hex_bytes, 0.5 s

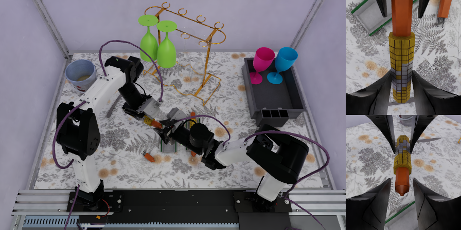R -60 804 422, -82 5 57, 57 -1 82, 34. L -130 816 473, 38 89 -25, -57 1 -82, 30. Camera 945, -1 86 50, 100 1 0

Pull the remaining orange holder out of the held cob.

7FB8087FF7F97FA7FDFFF8008008007FF7F7800D49
